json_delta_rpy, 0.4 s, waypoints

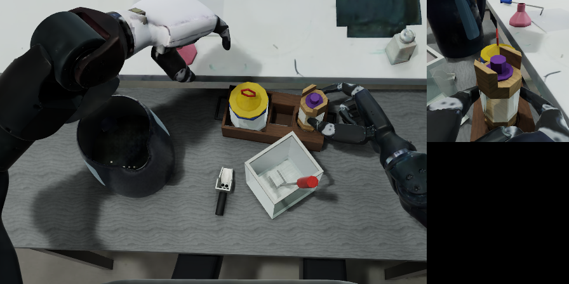R 481 -93 21, 18 93 -33, 98 -21 -5, 41, tips -1 95 168, -4 157 182, -10 98 117, -31 99 119, -48 100 120. L 480 76 191, -12 -13 -98, 71 -71 0, 58, tips -8 103 160, -6 181 166, 8 110 110, 33 113 109, 41 115 111. Camera 148 -3 849, 31 9 -95, 5 -100 -8

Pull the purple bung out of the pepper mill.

{"right": {"position": {"x": 0.7, "y": -0.8, "z": -8.7}, "rotation": {"roll": 0.1, "pitch": 0.0, "yaw": 0.2}, "grip": 0.00, "thumb": {"thumb_x": 0.0, "thumb_y": -0.3, "thumb_z": 0.1}, "index": {"index_x": 0.0, "index_y": 0.1, "index_z": 0.0}}, "left": {"rotation": {"roll": -0.1, "pitch": 0.0, "yaw": 0.0}, "grip": 0.71, "index": {"index_x": 0.0, "index_y": -0.4, "index_z": 0.1}, "middle": {"middle_x": 0.0, "middle_y": 0.0, "middle_z": -0.1}}}
